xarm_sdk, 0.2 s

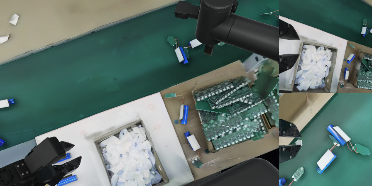R 483 -276 83, -19 -6 -98, 73 -68 -10, 17. L 271 253 262, 13 -49 -86, -96 -26 0, 33. Camera 192 94 1030, 22 -8 -97, -33 -94 0
right.set_servo_cartesian([482.7, -275.7, 82.6, -174.2, 10.0, 48.1])
right.set_gripper_position(137)
left.set_servo_cartesian([271.5, 253.2, 262.3, -179.9, -30.2, -74.8])
left.set_gripper_position(258)

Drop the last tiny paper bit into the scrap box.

right.set_servo_cartesian([474.5, -245.3, 91.6, -173.1, 7.0, 53.2])
right.set_gripper_position(81)
left.set_servo_cartesian([271.5, 253.2, 262.3, -179.8, -30.2, -74.8])
left.set_gripper_position(263)
